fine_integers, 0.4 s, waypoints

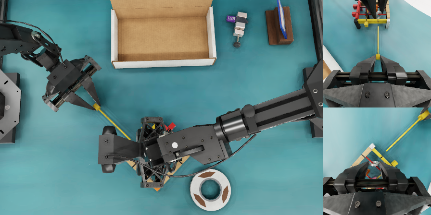R -126 45 43, 0 27 -96, 100 -1 0, 31. L 2 175 37, -53 -54 -65, -72 70 0, 11. Camera -166 4 766, 21 0 -98, -2 -100 0
-12575,4540,4258,-20852,-20622,-2838,3082,204,17528,3749,8982,-21361,4137,1096

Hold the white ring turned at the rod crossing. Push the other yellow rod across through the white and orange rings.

-12486,4474,4196,-20866,-20597,-2838,0,97,17159,3974,8861,-21315,4172,0
